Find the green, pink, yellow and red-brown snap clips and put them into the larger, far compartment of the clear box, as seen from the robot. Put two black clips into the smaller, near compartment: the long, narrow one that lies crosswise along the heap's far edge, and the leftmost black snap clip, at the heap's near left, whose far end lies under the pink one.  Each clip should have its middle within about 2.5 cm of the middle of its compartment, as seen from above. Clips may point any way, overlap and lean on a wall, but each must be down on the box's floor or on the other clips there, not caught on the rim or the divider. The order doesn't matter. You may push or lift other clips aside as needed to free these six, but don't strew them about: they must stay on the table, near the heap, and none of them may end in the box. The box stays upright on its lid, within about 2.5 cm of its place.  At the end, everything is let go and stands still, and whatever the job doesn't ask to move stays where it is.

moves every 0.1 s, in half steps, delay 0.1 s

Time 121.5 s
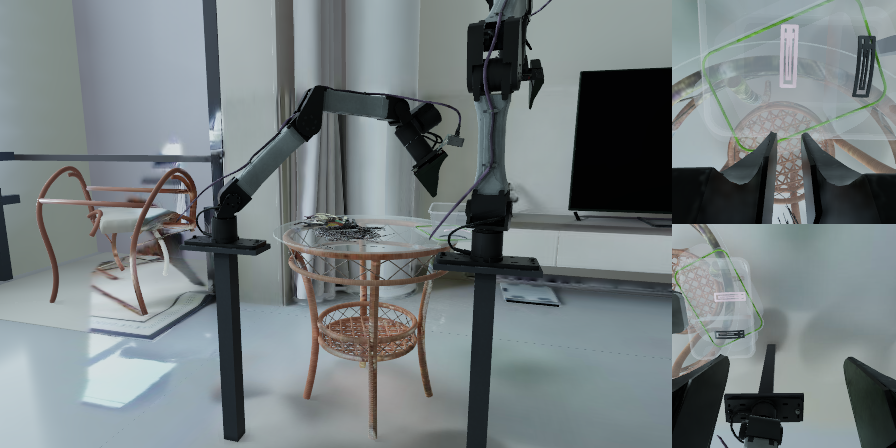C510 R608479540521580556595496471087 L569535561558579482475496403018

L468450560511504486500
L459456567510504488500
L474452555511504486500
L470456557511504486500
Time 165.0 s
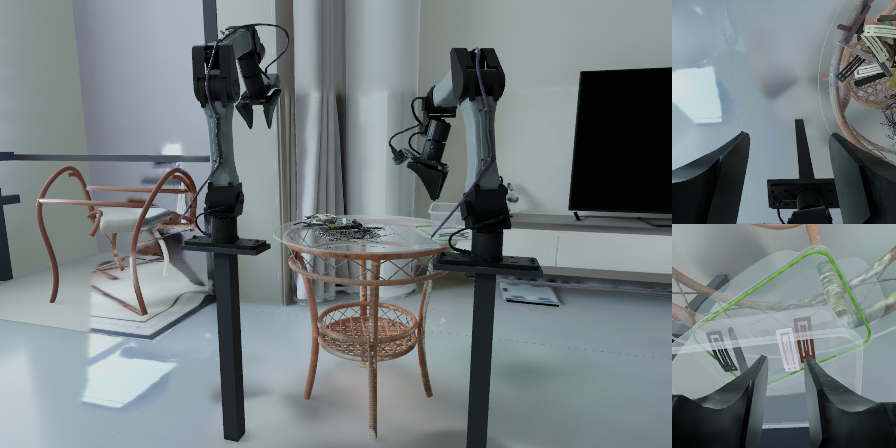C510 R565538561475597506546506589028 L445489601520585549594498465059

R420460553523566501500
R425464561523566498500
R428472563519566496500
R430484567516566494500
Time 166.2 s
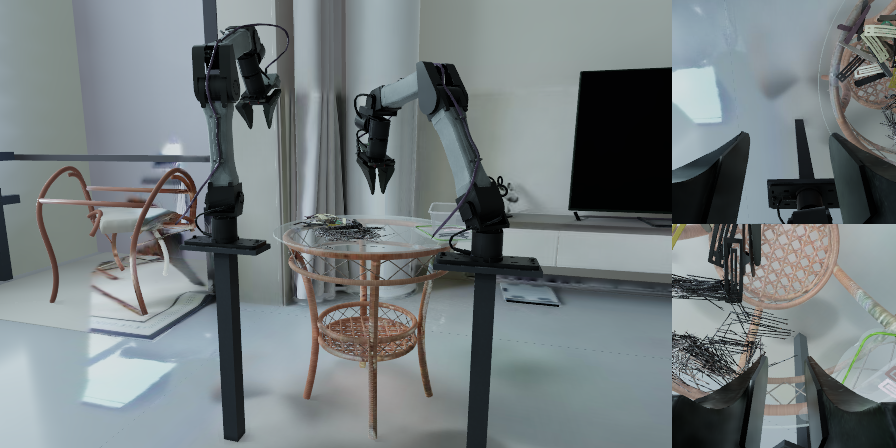C510 R527536577491596527596500529028 L445489601520585549594498465059

R422512528518566495500
R423514524521564497500
R421514523523564498500
R422514521525564502500
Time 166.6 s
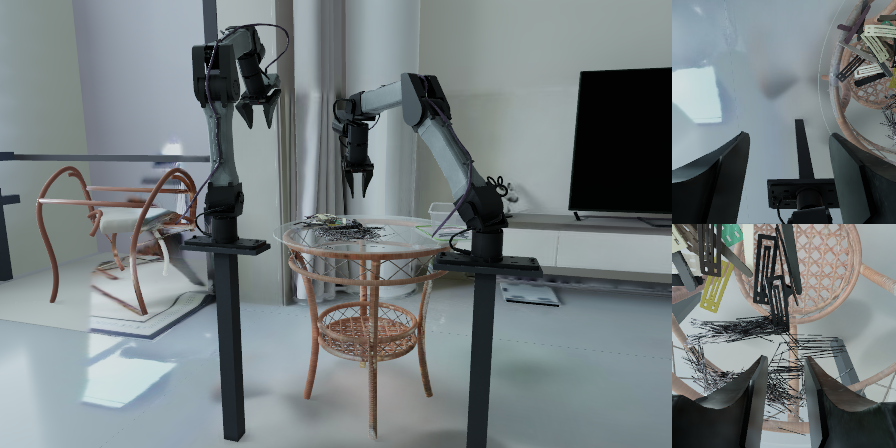C510 R511540580500595532600500500028 L445489601520585549594498465059

R423514524527564503500
R428518520527560503500
R438518519527554503500
R454516516523544501500
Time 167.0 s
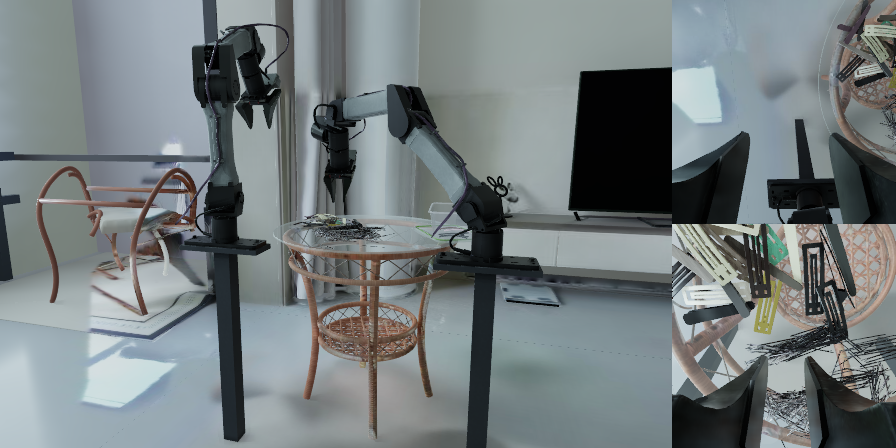C510 R498543581506592539597504476028 L445489601520585549594498465059

R471516515520534499500
R481516519518528498500
R486518517517522496500
R486518517515516495500
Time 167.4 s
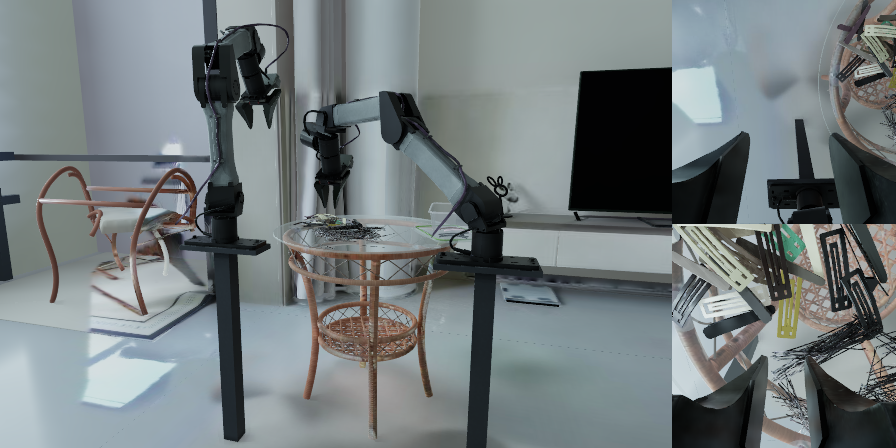C510 R495547581510591540593505464028 L445489601520585549594498465059

R485516516514514497500
R487514516514510497500
R489514517514508497500
R490514515515506495500
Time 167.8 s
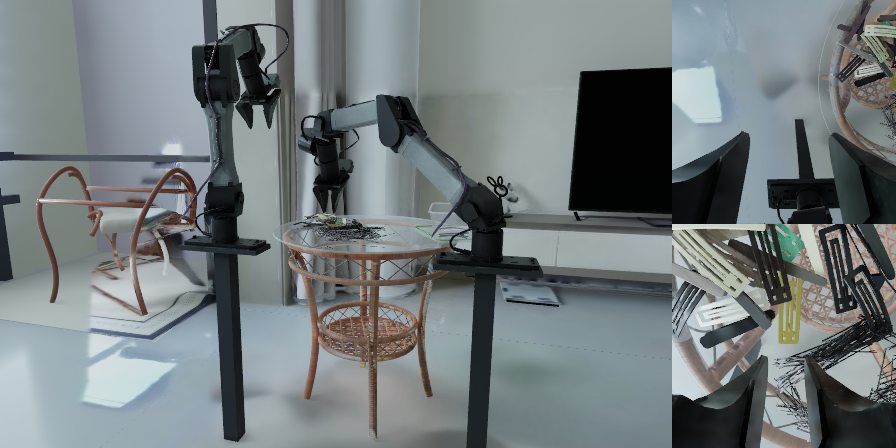C510 R495549581512591539592505461028 L445489601520585549594498465059

R493516515513506494500
R493516515513504494500
R489512517512504496500
R489512517512504496500
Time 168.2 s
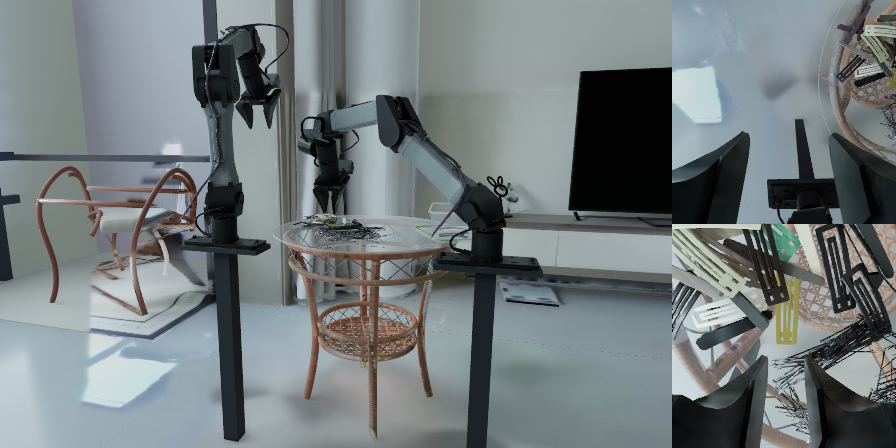C510 R495550580513591539592504460028 L445489601520585549594498465059

R489510517514504497500
R489504517514504497500
R489502517514504497500
R490502515514504497500
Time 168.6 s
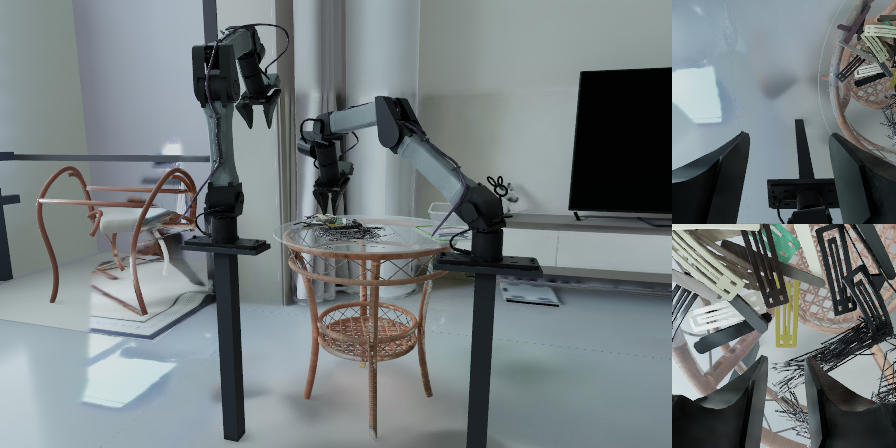C510 R495551581514591540592503460028 L445489601520585549594498465059

R493502515511502498500
R495502511507502500500
R500502507
R503504502
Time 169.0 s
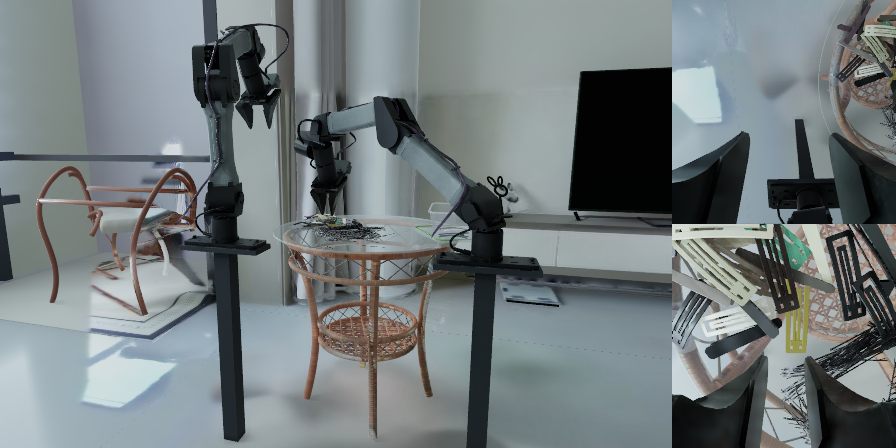C510 R493551583515588544591505459028 L445489601520585549594498465059

R503504499
R504504498
R504504498
R504504498
hold
